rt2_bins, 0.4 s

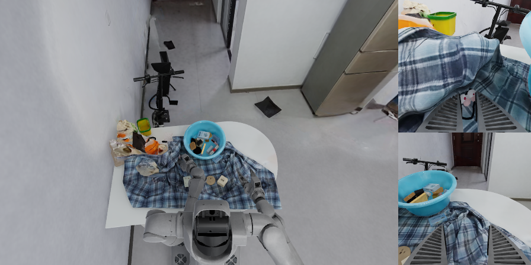R 384 -249 175, 88 16 -44, 17 -98 0, 77. L 574 200 18, 69 47 -55, 57 -82 0, 26. Camera -160 44 1444, 56 0 -83, 0 -100 0

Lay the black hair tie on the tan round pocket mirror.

0 128 128 128 128 128 128 90 113 119 144 128 128 128 208
